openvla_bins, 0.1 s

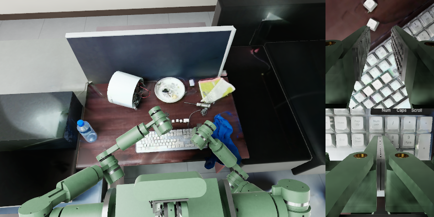R 203 166 1244, -2 26 97, 100 -7 4, 0. L 17 101 1233, 15 26 95, 84 48 -26, 23. Camera 1201, 0 -50 -87

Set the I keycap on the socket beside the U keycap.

128 128 128 128 128 128 0 129 128 136 128 137 142 75
